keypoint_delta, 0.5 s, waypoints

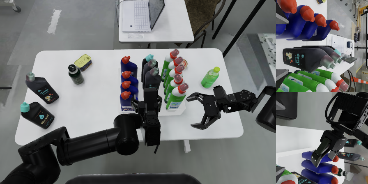R 212 637 247, -84 55 -2, -3 -1 100, 104. L 49 661 332, -4 52 86, 100 0 5, 89. Camera 851, 2 88 47, 100 -2 0

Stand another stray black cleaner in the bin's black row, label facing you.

R500500500499500505500500496 L462510452475493517469495486
